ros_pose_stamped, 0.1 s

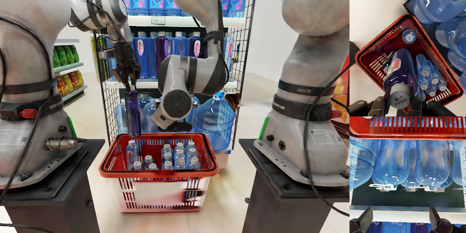R 319 -16 472, 94 1 -35, -2 100 -2, 89. L 328 163 546, -12 -15 -98, 80 -61 -1, 31. Camera -424 -3 735, 92 -2 -39, -2 -100 1
right_pose: {position: {x: 0.3185, y: -0.0164, z: 0.4721}, orientation: {x: -0.012, y: 0.822, z: -0.001, w: 0.570}}
right_gripper: {position: 0.0892}
left_pose: {position: {x: 0.3277, y: 0.1633, z: 0.5457}, orientation: {x: 0.891, y: 0.442, z: -0.089, w: 0.041}}
left_gripper: {position: 0.0310}

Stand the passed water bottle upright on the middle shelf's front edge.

right_pose: {position: {x: 0.3005, y: -0.0243, z: 0.4482}, orientation: {x: -0.002, y: 0.819, z: -0.001, w: 0.573}}
right_gripper: {position: 0.0891}
left_pose: {position: {x: 0.3441, y: 0.0883, z: 0.5683}, orientation: {x: 0.829, y: 0.550, z: -0.087, w: 0.055}}
left_gripper: {position: 0.0001}
